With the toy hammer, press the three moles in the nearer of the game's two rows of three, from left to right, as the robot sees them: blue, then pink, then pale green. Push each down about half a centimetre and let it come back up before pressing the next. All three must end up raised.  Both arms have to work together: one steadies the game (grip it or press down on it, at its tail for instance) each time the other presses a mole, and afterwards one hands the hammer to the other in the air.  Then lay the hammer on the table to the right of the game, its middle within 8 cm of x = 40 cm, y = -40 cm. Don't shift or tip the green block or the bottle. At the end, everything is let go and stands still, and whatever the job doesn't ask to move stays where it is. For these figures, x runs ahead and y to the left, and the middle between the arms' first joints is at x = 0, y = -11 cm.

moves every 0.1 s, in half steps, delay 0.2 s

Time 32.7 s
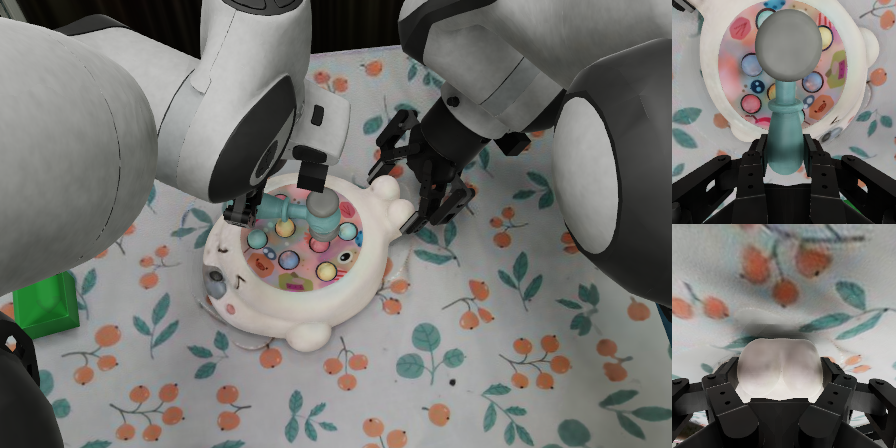C562 R518701364449581471549500413071e553566297 L478680353488599501482499402030e456552260

R501512502 L525530519
R501512502 L508540512494498500490
R501512502 L503532509
R501512502 L503522509
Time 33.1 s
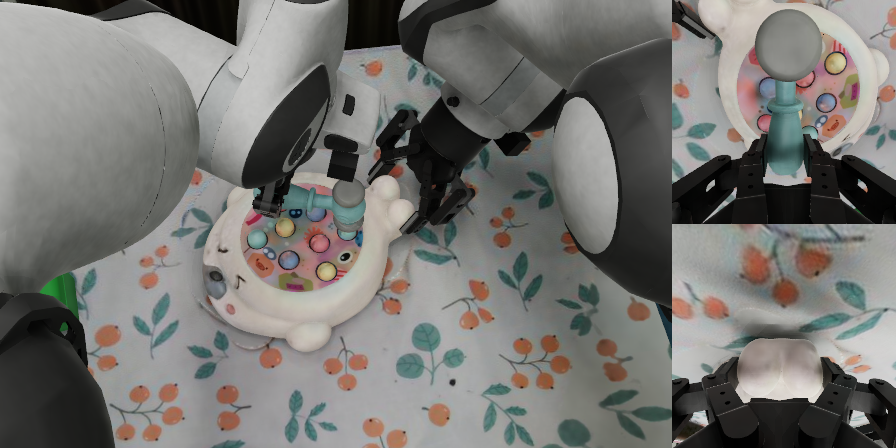C562 R518701364449581471549500413071e553566297 L484682356488599501482499402030e459554263

R501512502 L503510509
R501512502 L503504509
R501512502 L504500507
R501512502 L504500507
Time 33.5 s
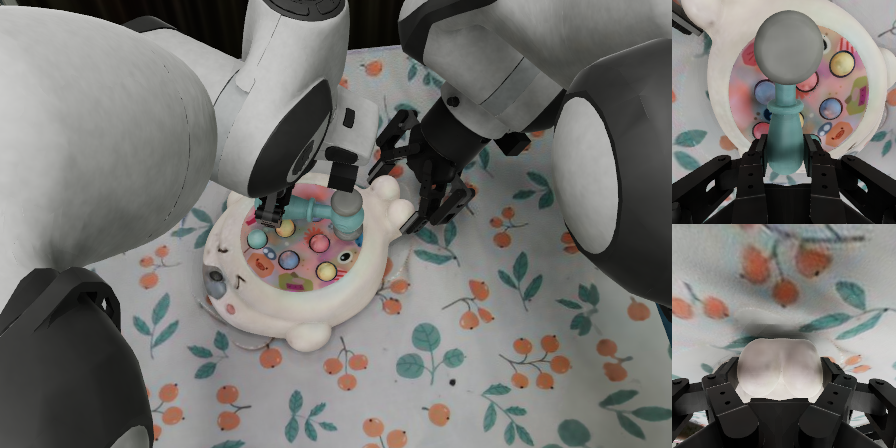C562 R518701364449581471549500413071e553566297 L484687356487599499482497402030e460556266

R501512502 L504498505
R501512502 L504498505
R501512502 L503470495
R501512502 L499444485
R501512502 L499436485
R501512502 L499432485
R501512502 L497428480
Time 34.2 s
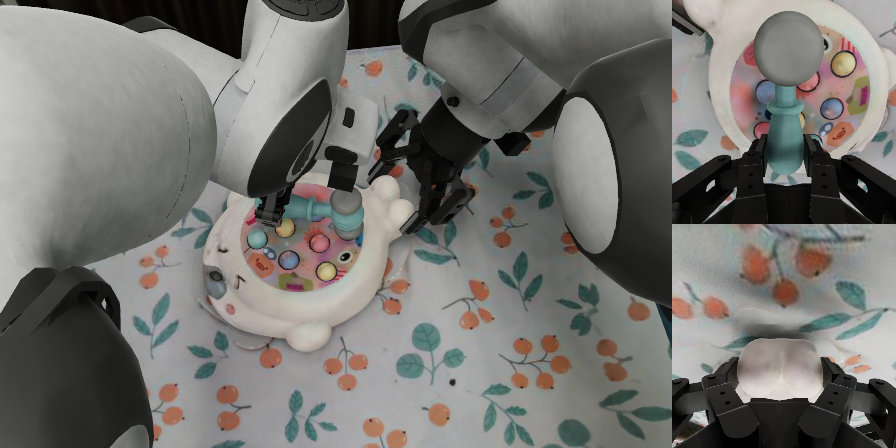C562 R518701364449581471549500413071e553566297 L484687357487599500482498402030e460556265

R501512502 L497426478497496497490
R501512502500500500514 L502436474497486492490
R501512502500500500514 L505448471497478486490
R508498506500500500514 L508468466497468480490
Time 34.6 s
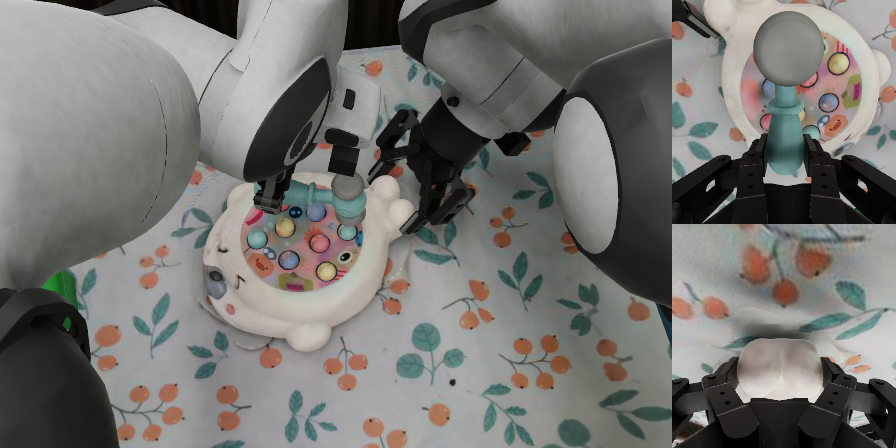C562 R518701364449581471549500413071e553566297 L485680357488599501483499401030e458554262

R514486510500500500510 L507482464498462475490
R523454513500502500500 L508490466498462475490
R530424513 L510492467501462477490
R530414507 L511490471502470480490
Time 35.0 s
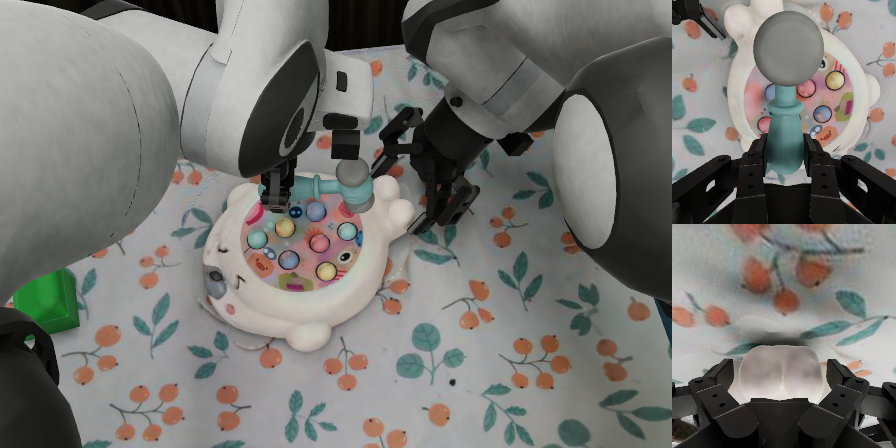C562 R520702365449581472548500412085e553566298 L486678355497600500499500400030e457552260

R524396490498504494500 L514486472502472480490
R518386477500508487500 L514484472502472480490
R511388465499510485500 L512482473502472480490
R496386444499512485500 L515484476502472480490
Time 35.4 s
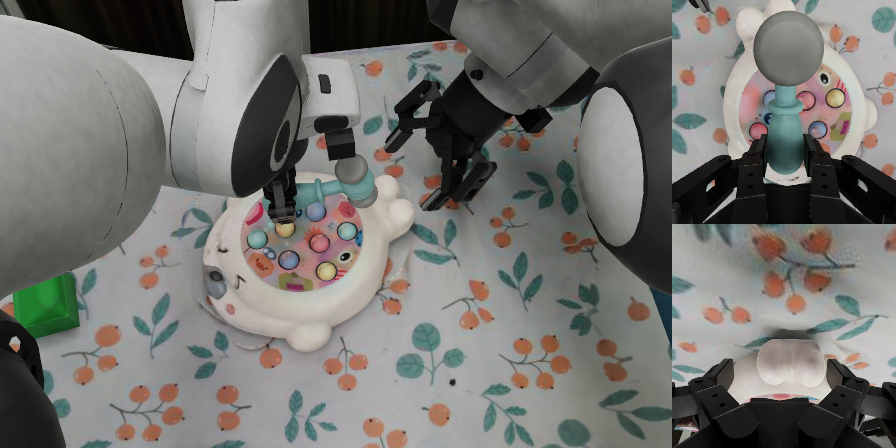C562 R523694370447581475545503411085e556564295 L487680353506600500516499401030e456551260

R485392431499512484500 L520484477502474480490
R485408429499510484500 L520482478503478484490
R480430435501508485500 L532480487502484487490
R482448441500506487500 L542478492501488489490
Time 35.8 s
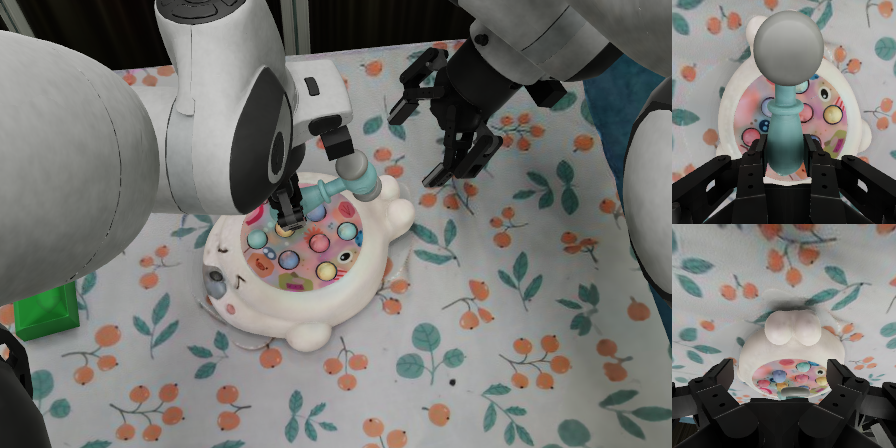C562 R522680369449583480540502408085e556556287 L489682352514599503530498405030e455551259

R491468448501504489500 L539476497501494491490
R500480456499502490500 L540476501502496493490
R506488462499500490500 L538478506
R508488466497500492500 L537478509
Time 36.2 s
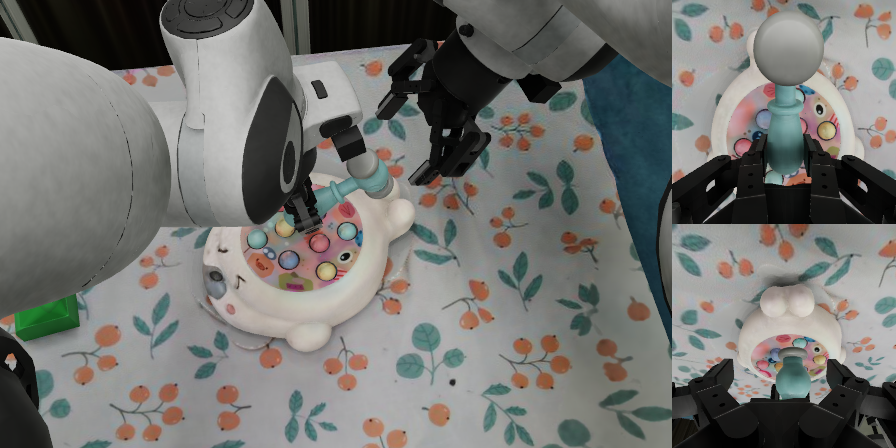C562 R518673366450585482537502407085e556551279 L494682351517598504535498407030e456551259

R508488468497500492500 L535480511
R506488468497500492500 L534482512
R505486471498500494500 L529486511
R503486478 L529488511
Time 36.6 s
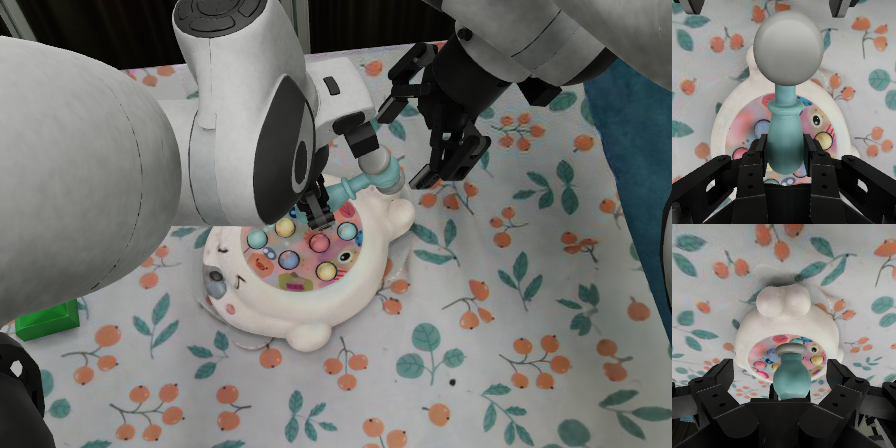C562 R519673364451585482537501407085e556550278 L497681352518598505536498407030e456551259

R502490487 L531490511
R503496495 L531490511
L526490508
R502506506 L522490508
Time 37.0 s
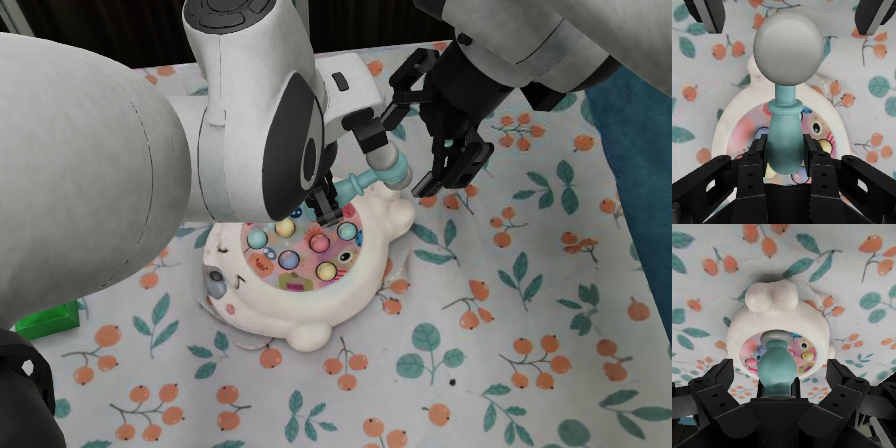C562 R519671361453586481537500407085e556549275 L499680353519598506537498407030e457551259

R500506506 L516490505
R498506507 L514488504
R498506507 L514488504
R498506507 L514488504
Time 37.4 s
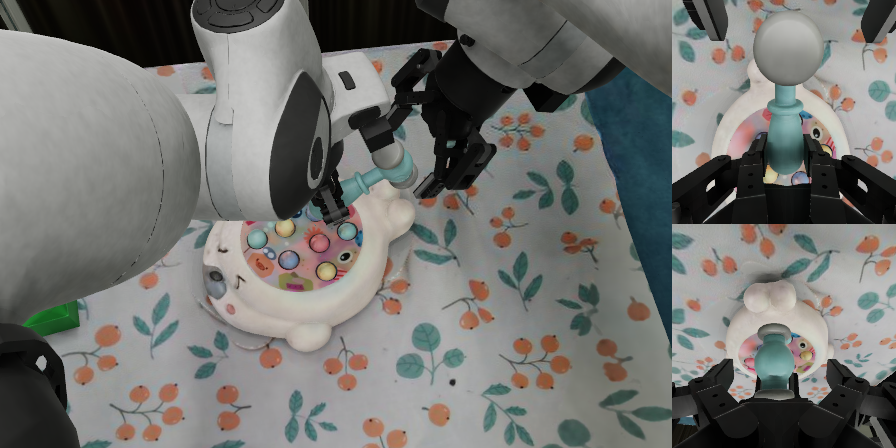C562 R519671360453586481537500407085e556548274 L500681354519598506537498407030e457552260

R498506507 L513488502
R498506507 L510492499
R498504507 L506496498
R498502507
R498500507
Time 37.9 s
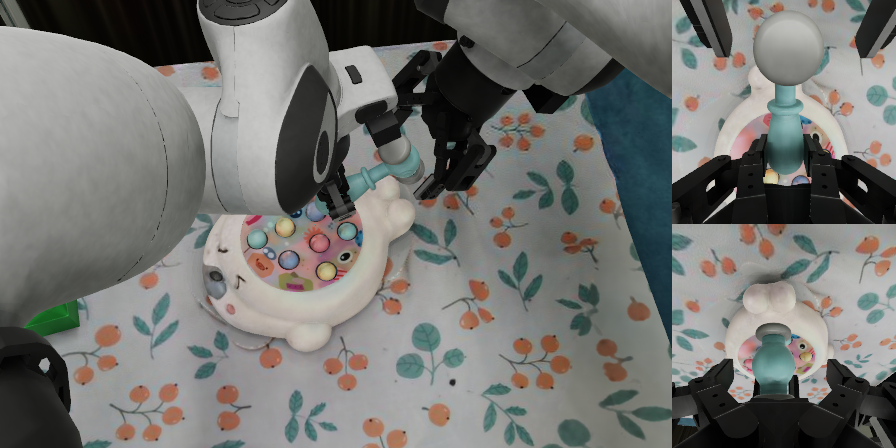C562 R520672360453586481536499407085e556548275 L502679354519598506536498407030e458552260

R497498505
R497498503
hold
hold
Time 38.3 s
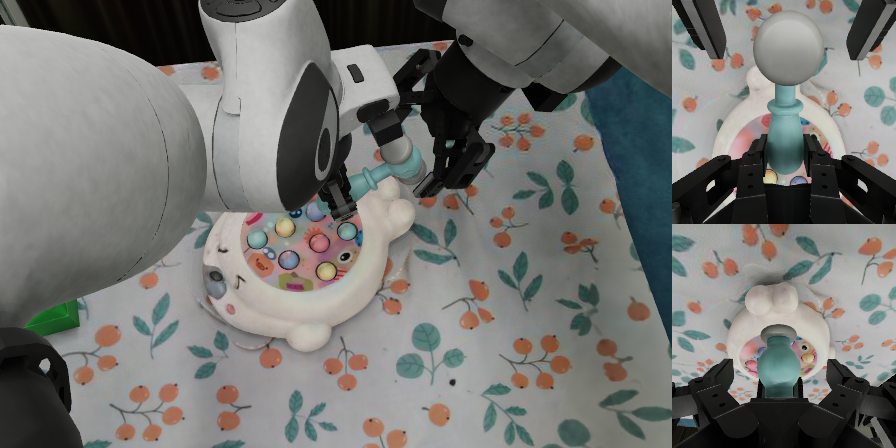C562 R519672361453587481536500407085e556549275 L502679354520598505536497407030e458552260

hold
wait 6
R502502499500500500475
R502504499500500500475
R502504499500500500460
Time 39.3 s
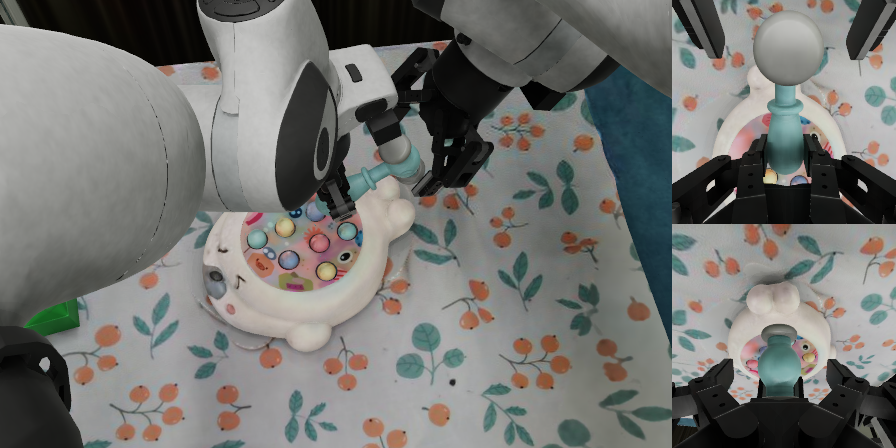C562 R519672361453587481537500407084e556549275 L502679354520598505536497407030e458552260

R502504499500500500460
R502502499500500500460
R502500499500500500460
R502500499500500500464
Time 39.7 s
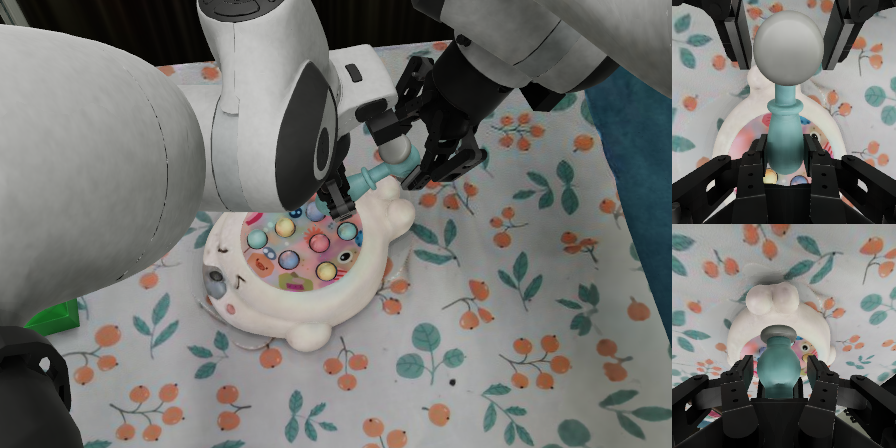C562 R519672361454587481537499407043e556549276 L502679354520598505536497407030e458552260

R502500499500500500464
R502500499500500500464
hold
hold
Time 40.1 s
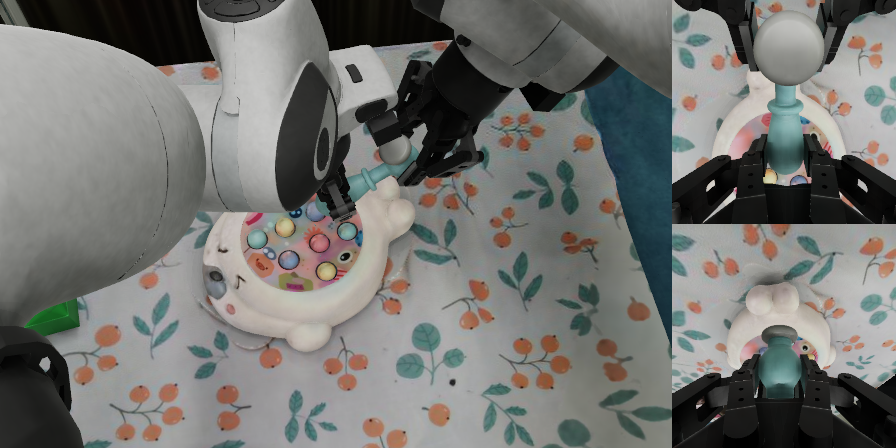C562 R519672361454587481537499407036e556549276 L502679354520598505536497407030e458552260

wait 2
L498500501500502500540
L498500501500502500540
L500500500500502500540
L500500500500500500532
L500500500500500500520
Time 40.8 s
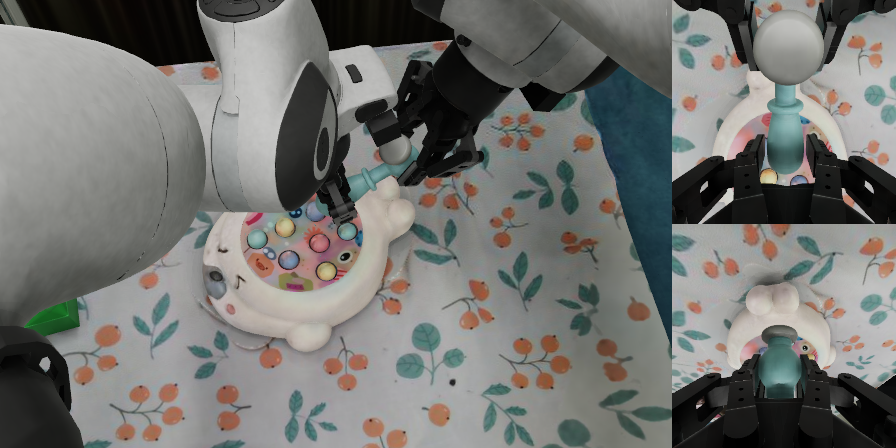C562 R519672361454587481537499407036e556549276 L502679354520598505536497407045e458552260

L500500500500500500509
hold
hold
hold
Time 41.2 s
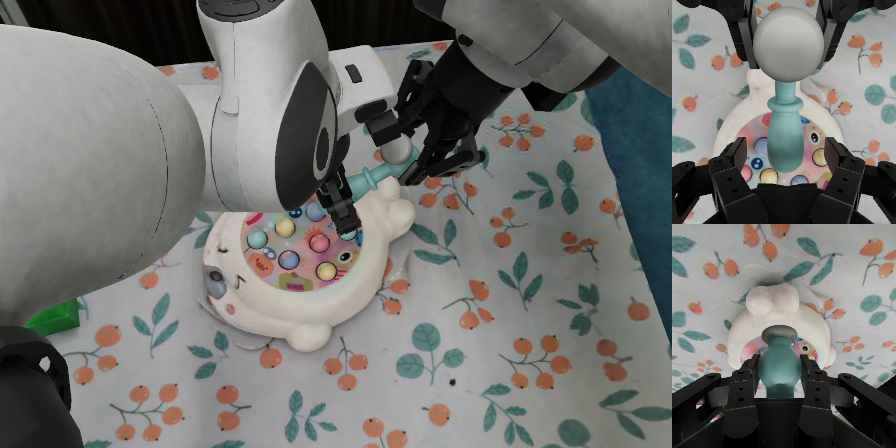C562 R519672361453587481537499407036e556549276 L502679354520598505536497407070e458552260

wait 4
R508500504 L496488499500500500510
R517500507 L491478497500500500510
R544502511 L478450492500500500514
R565506512 L465426484498500501505
R559506512 L466430482
R565512499499500503490 L456428475
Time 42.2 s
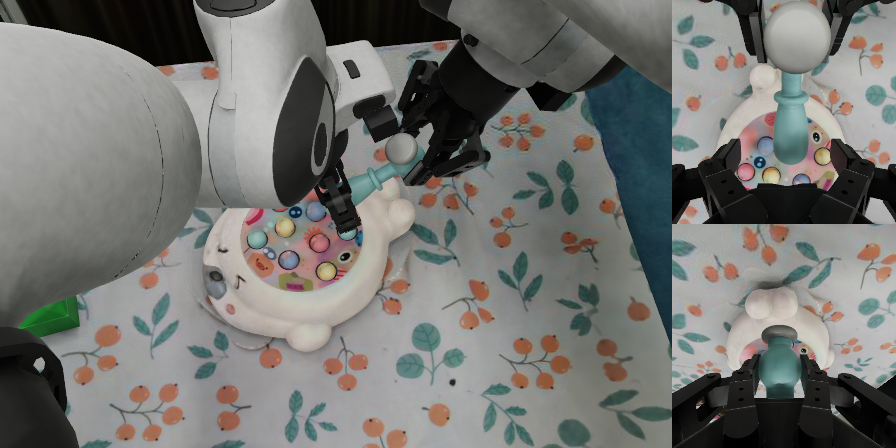C562 R522673362454587481537500407036e557549276 L501677355520598505536497407083e457551259

R569520485497500505490 L445436468
R566522478 L441448463
R573528467497502505490 L432454455
R575528460496502508490 L427456451500502506500
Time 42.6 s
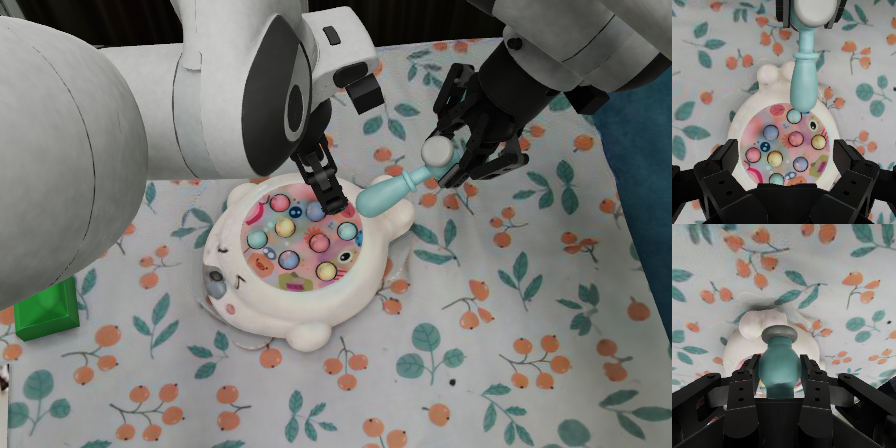C562 R532674361452586481537500407036e559549277 L497667355522598505536496407085e453548254

R576528456496502508490 L423458448500502506500
R577528453497502509490 L421458446500502506500
R577528453499502509490 L423458446500502506500
R573528454499504509490 L425460447500502506500
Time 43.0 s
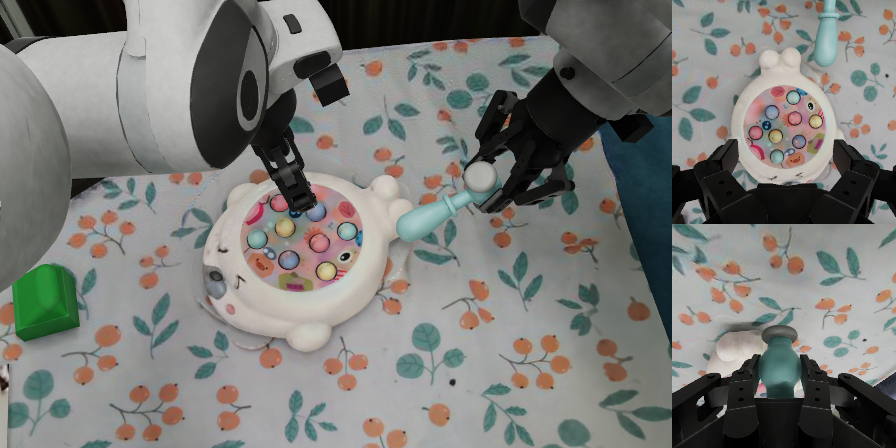C562 R544679355450584479538499407036e562549278 L489661352522597505537496407085e449545248

R572532457497504509490 L435466452500502506500
R572534457497504509490 L446474457500502506500
R565534461498502507490 L458482462500502506500
R561548467498502507490 L468490468500504506500
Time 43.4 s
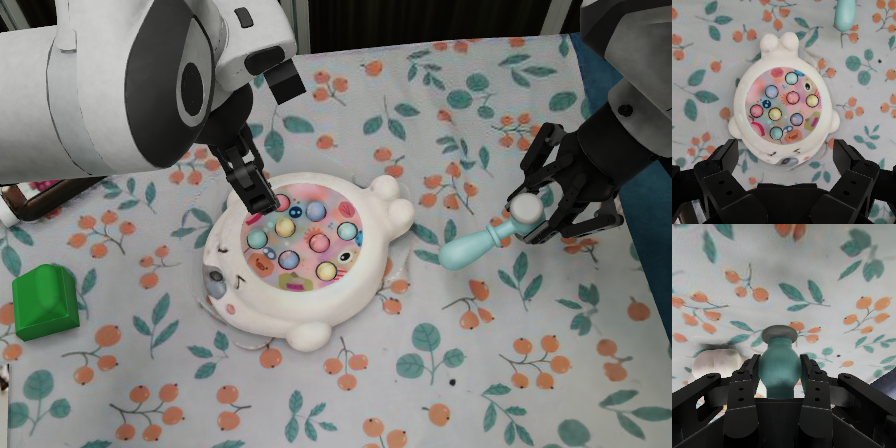C562 R556684348447582477537499407036e566550278 L481656348522597505537496407085e445542241

R554560471 L476496472500504506500
R536548482 L479498475500502506500
R524552490 L480500477500502506500
R517556501 L480498477500502506500
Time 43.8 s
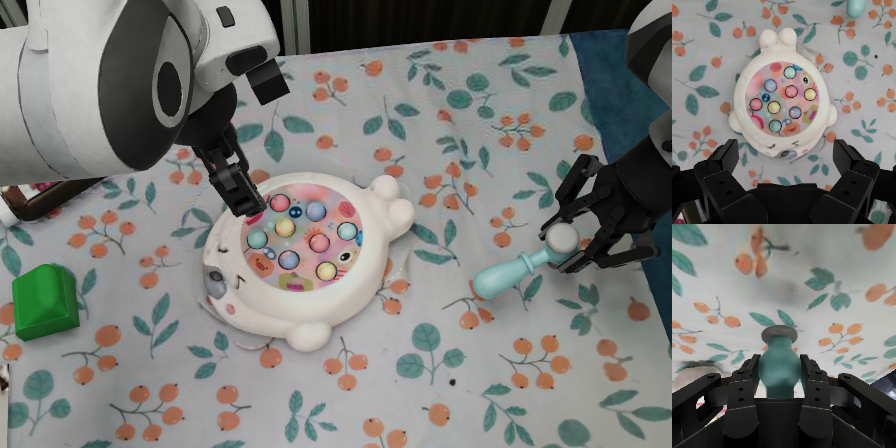C562 R566690342445580476538498407036e569552281 L479654346522597505537496407085e444541239

R510546509 L480498477500502506500
R506540517504506501490 L483498480
R503524520504506501490 L489496485
R502514525504506501490 L495496491
